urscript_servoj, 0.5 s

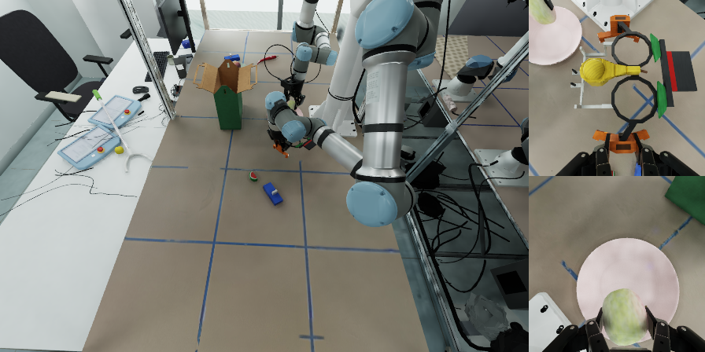R joints 10 -56 111 -93 91 38, 250 -25 91, 12 12 -99, 71 -71 0, 65. L joints -42 -88 -124 -100 -129 75, 322 372 161, -14 -15 -98, -70 71 -1, 39. Camera 388 1115 996, 1 -56 -83, -100 -3 1
servoj([0.1832, -0.9809, 1.9299, -1.6151, 1.5824, 0.6640]) # right
rq_move(66) # right
servoj([-0.7386, -1.5297, -2.1568, -1.7529, -2.2462, 1.3029]) # left
rq_move(143) # left

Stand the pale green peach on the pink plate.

servoj([0.1653, -0.9816, 1.9218, -1.6022, 1.5681, 0.6773]) # right
rq_move(184) # right
rq_move(255) # left
